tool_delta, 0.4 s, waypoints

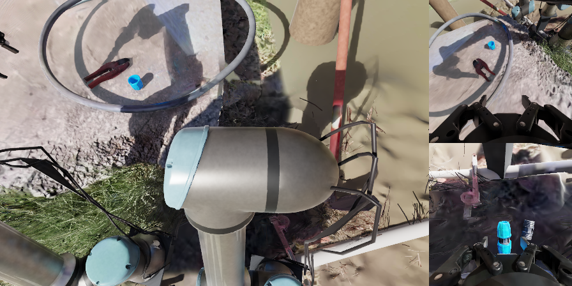R 3 968 211, 6 96 -29, -98 0 -21, 84. L -698 472 519, 34 94 8, -17 14 -97, 88. Camera 1033, -10 90 41, 99 11 0

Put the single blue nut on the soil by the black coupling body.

R495472352497487500504
